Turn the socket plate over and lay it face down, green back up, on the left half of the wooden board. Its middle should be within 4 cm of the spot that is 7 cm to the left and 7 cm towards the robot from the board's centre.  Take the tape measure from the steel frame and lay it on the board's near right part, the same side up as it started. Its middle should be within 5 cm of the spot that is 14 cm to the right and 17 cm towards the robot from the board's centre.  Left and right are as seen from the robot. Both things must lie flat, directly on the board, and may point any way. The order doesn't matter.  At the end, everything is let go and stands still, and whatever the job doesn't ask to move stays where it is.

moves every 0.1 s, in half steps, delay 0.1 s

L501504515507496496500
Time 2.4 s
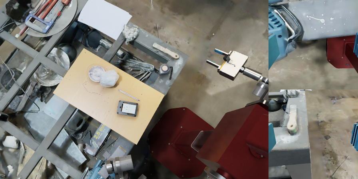C577 R615805366426535557561501579074e719770279 L480804226498600502562500579075e502775188

R505500503 L501510529514494493500
R505498503 L506518555527488488500
L507524576539484480500e520524484
L507526586546480478500e530532484
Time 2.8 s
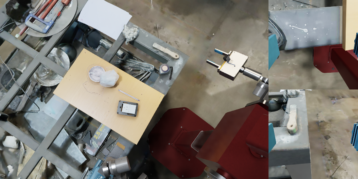C577 R615805366426535557561501579074e719770279 L481806236504598519555482581075e505778188

L509526594548478478500
L508528596549478476500
L506528596549480476500
L505526594549478476500
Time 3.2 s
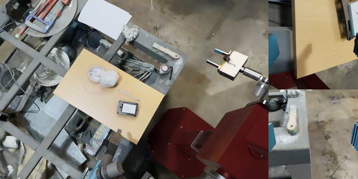C577 R615805366426535557561501579074e719770279 L483811257514582555536444575075e515786188

L509526594549478476500
L508524582544480479500
L504520569537484484500
L504516544523490489500
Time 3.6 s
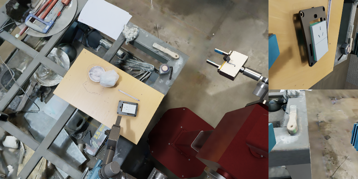C577 R615804366426535557561502579074e719770279 L484816276516556582514417554075e528793191

L502510525514492493500
L500506510507496497500
L500504502
hold
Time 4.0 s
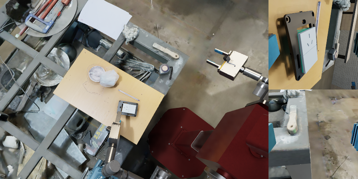C577 R615804366426535557561502579074e719770279 L485817282514547587508411546075e532794192

L500504498
L499504496
L499502498
hold
L509510498498500500486
L515518497500500500486
L528530502500500500482
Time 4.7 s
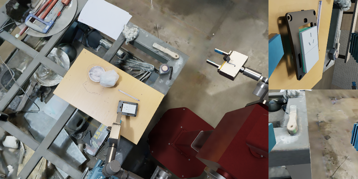C577 R615804366426535557561502579074e719770279 L486819281514547587508412546064e534795192

L539540507500500500485
L535538516500500500494
L527532525e518508494
L517518524e502504490
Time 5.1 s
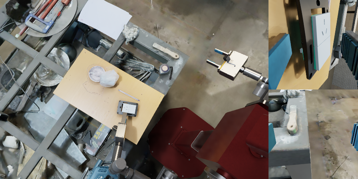C577 R615804366426535557561502579074e719770279 L493826284514546587508411546049e540797192

L510508521
L504504519
L502502517
L502500511500500500485e492502490
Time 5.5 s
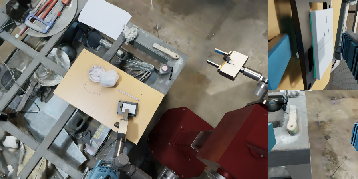C577 R615804366426535557561502579074e719770279 L495828289514546587508411546049e540797192

L500500502500500500485e488502481
L500498500500500500480
L500496502500498500483
L500494502500500500481
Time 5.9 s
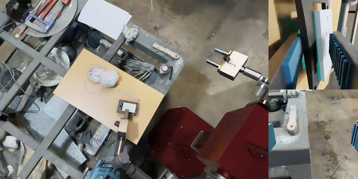C577 R615804366426535557561502579074e719770279 L495828290514547587507412546024e539797190

L500496502500500500486e490500489
L501490504500500500484e491500488
L501484504502500500488
L500476502506500499492
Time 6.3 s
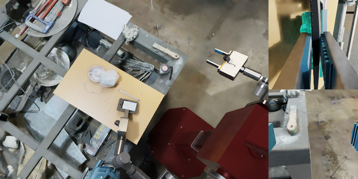C577 R615804366426535557561502579074e719770279 L495826291514546588507411545008e538797189

L501470502509500498493
L501474502511500498494
L500480502511500498494
L500490502
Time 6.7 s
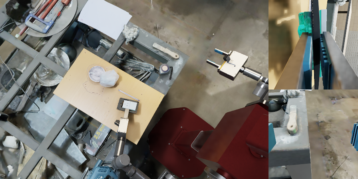C577 R615804366426535557561502579074e719770279 L496821291515540590506408540007e538797189

Le494500492
Le494500492
hold
hold
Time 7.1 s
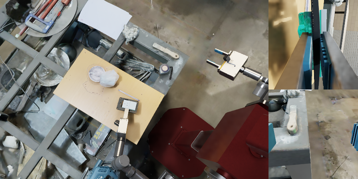C577 R615804366426535557561502579074e719770279 L495820291514539591506408538007e538797187

hold
L498486500508504510494
L496472499517508523494
L488470499524512549494
L480470499526514574494
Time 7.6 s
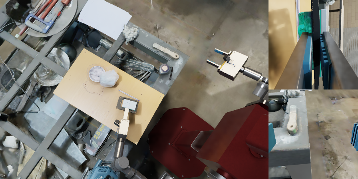C577 R615804366426535557561502579074e719770279 L495816291514532594522407529007e538798186

L476478498521514587494
L474486498515514594494
L474494498509512594494
L474498498504510596494
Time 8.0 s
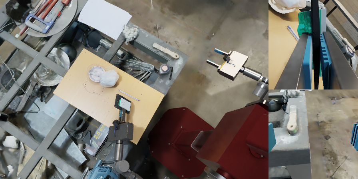C577 R615804366426535557561502579074e719770279 L489812291505525597579440511007e538799180

L472500498500510597494
L470500497498510598494
L470502497494510597494
L472502498492510597494
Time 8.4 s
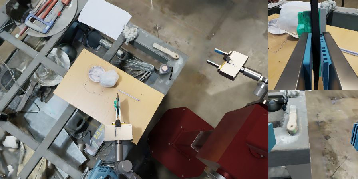C577 R615804366426535557561502579074e719770279 L483811291494524597599511504007e537799176

L474506498487512598494
L474510498486512595494
L474516498476514593494
L476524498468514591494e487496495
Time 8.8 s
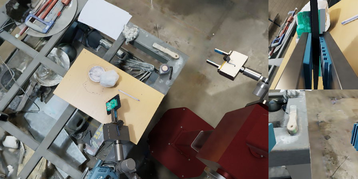C577 R615804366426535557561502579074e719770279 L477813290484526595564576490007e534798172

L478534499459518579494
L476540496452516563494
L486536499468510533494
L494532499484504508494
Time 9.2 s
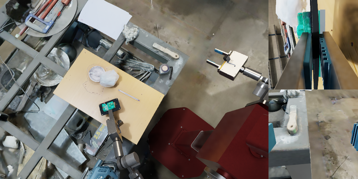C577 R615804366426535557561502579074e719770279 L472821289477543587515590460007e531797173

L498526500493502503494
L500518500
L500510500
hold
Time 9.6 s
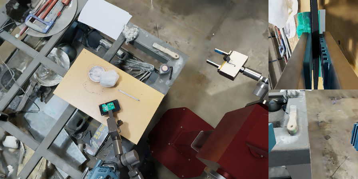C577 R615804366426535557561502579074e719770279 L471826289477547585513588455007e530797174

hold
hold
hold
L500500500500500500518
L500502498500500500518
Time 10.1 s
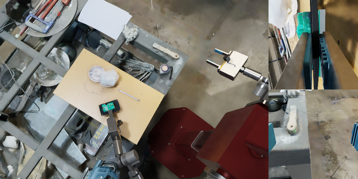C577 R615804366426535557561502579074e719770279 L471826289477547585512588455012e530797174

L500502498500500500521
L500502498500500500514
L500504498500500500514
L500504498500500500511
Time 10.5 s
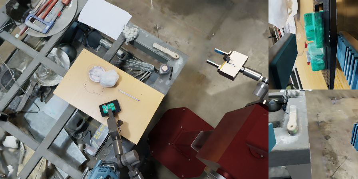C577 R615804366426535557561502579074e719770279 L471826289477547585512588455041e530797174

L500502498500500500508
L500502498500500500505
L503502488
L506500481
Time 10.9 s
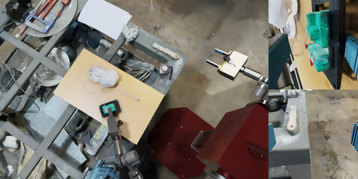C577 R615804366426535557561502579074e719770279 L472826289477546585512589455052e530797173

L510494465
L513488452
L509472461508500502500
L506456475516500504500
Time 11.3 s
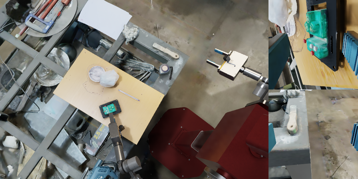C577 R615804366426535557561502579074e719770279 L474824282477545586512589456052e532797167

L503464488512500503500
L501476496
L500486500
L500498500
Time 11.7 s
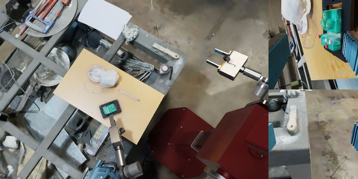C577 R615804366426535557561502579074e719770279 L475817279476539589510592463052e533797162

hold
hold
R480506499
R461512499500498498500
R431522496499490496500e481558565
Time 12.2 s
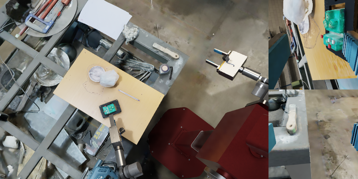C577 R613805366426536557561501579074e717773282 L475816279476539589510592463052e533797162

R405528492498486491500e475574605
R392532489497478485500
R389536484496472483500
R388532486496466481500
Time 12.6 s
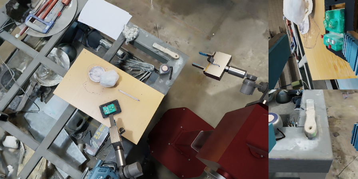C577 R592812364422543546550499586074e710787305 L475816279476539589510592463052e533797162

R391534483493464478500e416524694
R397534482493460476500e405494694
R401536483494456474500
R417534487493462478500
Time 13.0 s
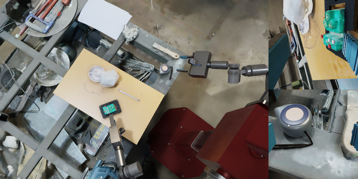C577 R569821359422560519523498597074e692791341 L475816279476539589510592463052e533797162

R432528492494468482500
R454518495497478487500e441454579
R472512498497488493500e463454563
R486504505
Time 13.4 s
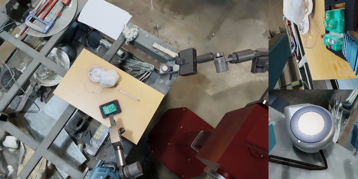C577 R557828356428570501501500600074e676784360 L475816279476539589510592463052e533797162

R495498503
hold
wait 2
R500510498
R503518497
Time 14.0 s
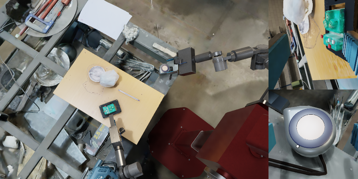C577 R556828357429570500500499600074e674782363 L475816279476539589510592463052e533797162

R493526496e491490512
R481534495e480486516
R480528497
R482520498
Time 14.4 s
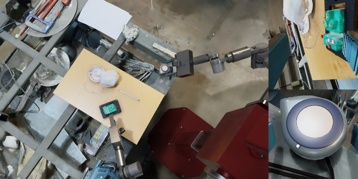C577 R554835356429571500500499600074e672780365 L475816279476539589510592463052e533797162

R486514499
R488512499e483482519
R492506500500500500460e487480520
R500502500500498498460
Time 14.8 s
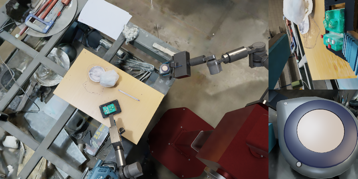C577 R551838355429570500500500600070e669780365 L475816279476539589510592463052e533797162

R500500500500500500460
R500500500500500500460
R500500500500500500460
R500494502
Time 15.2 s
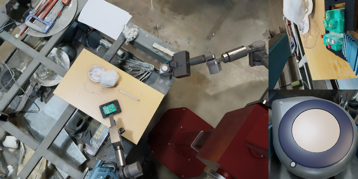C577 R551838356429571500500500600067e668779367 L475816279476539589510592463052e533797162

R500488500
R500478500
R500470500
R500474500e495476521
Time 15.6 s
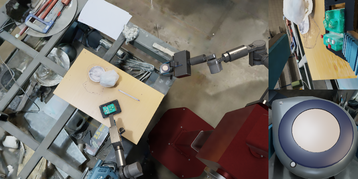C577 R551835355430571500500500600067e668778367 L475816279476539589510592463052e533797162

R500480500e495476521
R499488504
hold
hold
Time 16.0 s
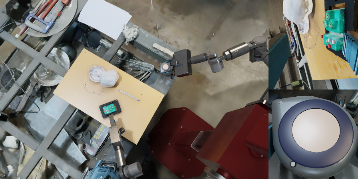C577 R551832356430571500500499600067e667774370 L475816279476539589510592463052e533797162

hold
R485484486
R471472473
R441464443500498500490
R420462420
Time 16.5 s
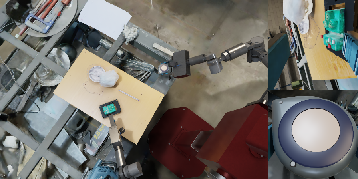C577 R547828352430571500500499600067e662775369 L475816279476539589510592463052e533797162

R405472404500496500490
R400484401500494500490
R406504402
R415524414500496502490e420514422
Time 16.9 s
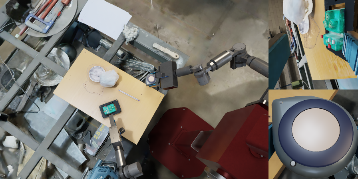C577 R527823332430571499498499600067e640776360 L475816279476539589510592463052e533797162

R448532443e455518438
R476536470
R490530489
R499522498
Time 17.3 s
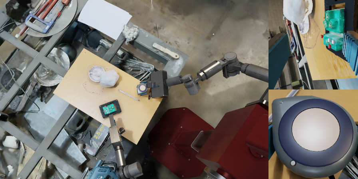C577 R516830323429571498496499600067e630778350 L475816279476539589510592463052e533797162

R499510496
hold
hold
hold
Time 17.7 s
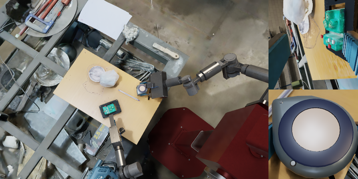C577 R516832322429571498496499600067e630779349 L475816279476539589510592463052e533797162

hold
R500500500500500500514
R500500500500500500508
hold
hold
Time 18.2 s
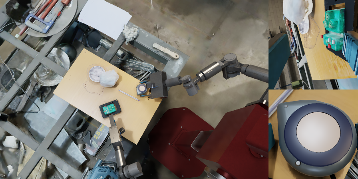C577 R516832322429570498496499600076e630779349 L475816279476539589510592463052e533797162

hold
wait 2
R508492502
R516484502
R528472502
